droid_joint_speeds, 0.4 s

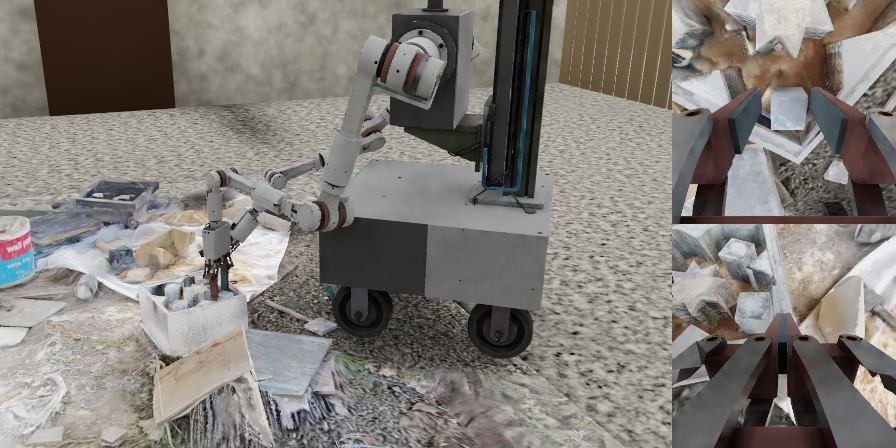R joints 140 -105 -145 -32 32 33 1, 664 136 150, 53 44 -73, 64 -77 0, 0. L joints -107 -90 122 -78 -9 93 -24, 572 271 140, 0 0 -100, -12 -99 0, 44. Torso joints 49. Base. Camera -270 1903 995, 28 -90 -34, -96 -30 0

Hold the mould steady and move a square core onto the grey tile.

[0.00, 0.00, 0.00, 0.00, 0.01, 0.00, 0.00, 1.00, 0.01, 0.00, 0.00, 0.05, 0.01, -0.06, 0.00, 0.48, 0.000, 0.000, 0.000, 0.000]
